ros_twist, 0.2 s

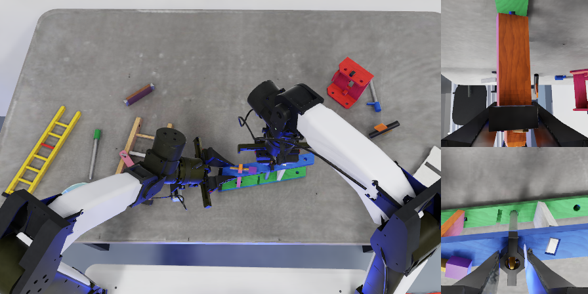R 301 -98 124, -3 2 -100, 6 -100 -2, 18. L 283 -5 100, 16 -85 -49, 98 18 1, 26. Camera 13 15 839, 41 1 -91, 2 -100 0

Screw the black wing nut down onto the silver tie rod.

right_twist: {linear: {x: 0.003, y: 0.001, z: -0.003}, angular: {x: -0.03, y: 0.02, z: -1.49}}
right_gripper: {position: 0.000}
left_twist: {linear: {x: 0.000, y: 0.000, z: 0.000}, angular: {x: 0.00, y: 0.00, z: 0.00}}
left_gripper: {position: 0.000}
